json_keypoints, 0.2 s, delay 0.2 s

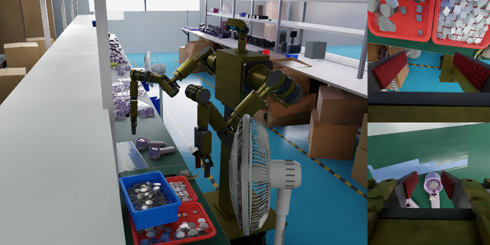R 563 -258 126, 6 0 -100, -17 -99 -1, 47. L 409 442 168, 0 2 -100, 2 -100 -2, 83. Camera 949 1676 891, -32 -88 -34, -94 34 0
{"right": {"points": [556.3, -258.1, 245.9, 568.9, -224.9, 126.5, 557.6, -290.8, 125.7]}, "left": {"points": [409.9, 439.5, 287.6, 410.4, 390.5, 166.6, 408.5, 493.4, 168.7]}}

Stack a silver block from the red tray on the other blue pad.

{"right": {"points": [585.1, -259.1, 161.9, 586.7, -225.4, 41.7, 586.5, -293.9, 42.1]}, "left": {"points": [411.8, 440.5, 289.3, 412.3, 391.4, 168.3, 410.4, 494.4, 170.4]}}
